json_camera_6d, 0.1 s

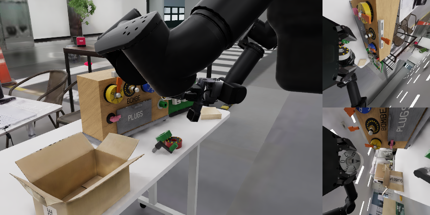R 22 -62 958, -88 0 -48, 44 43 -79, 66. L -27 -139 934, 14 20 97, 83 -55 -1, 79. Camera 500, 0 -94 -33
{"right": {"position": [0.022, -0.062, 0.958], "rotation": [-0.205, 0.904, 0.375, 0.437, 0.427, -0.792], "gripper": 0.066}, "left": {"position": [-0.027, -0.139, 0.934], "rotation": [-0.534, -0.809, 0.247, 0.834, -0.552, -0.007], "gripper": 0.079}}

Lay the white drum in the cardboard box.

{"right": {"position": [0.030, -0.066, 0.953], "rotation": [-0.236, 0.900, 0.367, 0.563, 0.434, -0.703], "gripper": 0.025}, "left": {"position": [-0.020, -0.124, 0.922], "rotation": [-0.547, -0.780, 0.305, 0.789, -0.602, -0.125], "gripper": 0.080}}
